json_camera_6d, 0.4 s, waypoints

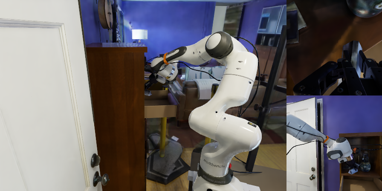R 2 -39 1265, -58 62 53, 47 -27 84, 19. Camera 102, 0 -93 -37
{"arm": {"position": [0.002, -0.039, 1.265], "rotation": [-0.664, -0.735, 0.137, 0.473, -0.271, 0.838], "gripper": 0.019}}

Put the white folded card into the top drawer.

{"arm": {"position": [0.061, -0.037, 1.300], "rotation": [-0.678, -0.729, 0.097, 0.421, -0.276, 0.864], "gripper": 0.000}}
